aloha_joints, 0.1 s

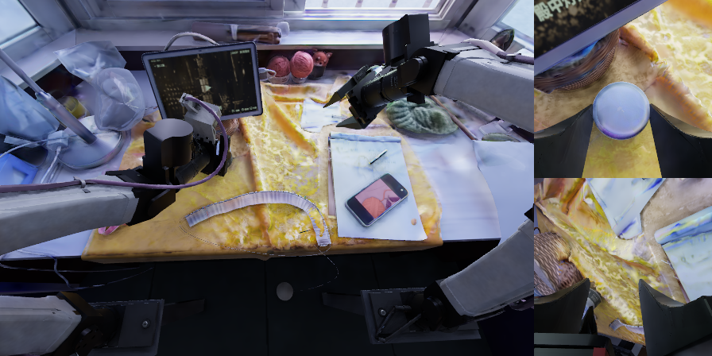R joints 9 109 85 -34 -12 59, 447 -193 114, 49 29 -82, -58 -60 -55, 57. L joints -34 96 41 27 -9 -4, 376 111 66, 82 -35 -46, -40 -92 -1, 61. Camera 55 4 547, 44 -3 -90, -4 -100 2
[-0.588, 1.667, 0.717, 0.466, -0.164, -0.070, 0.71, 0.157, 1.895, 1.489, -0.596, -0.212, 1.028, 0.66]

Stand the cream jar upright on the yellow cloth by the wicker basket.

[-0.588, 1.714, 0.699, 0.509, -0.194, -0.085, 0.23, 0.117, 2.074, 1.704, -0.749, -0.080, 1.379, 0.48]
